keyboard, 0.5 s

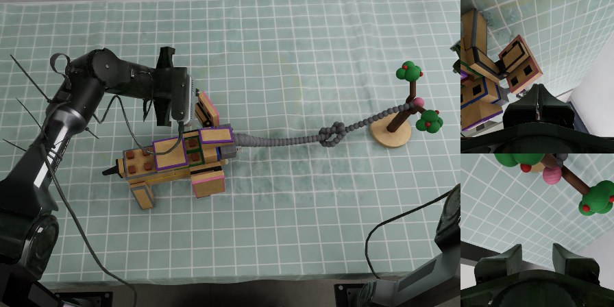R 475 649 435, 18 87 46, -70 -22 68, 38. L -76 662 402, 59 75 29, 5 -40 92, 0. Camera 856, 0 93 38, 100 0 0

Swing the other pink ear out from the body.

L> d19 r41 s43 k3 q2 j3
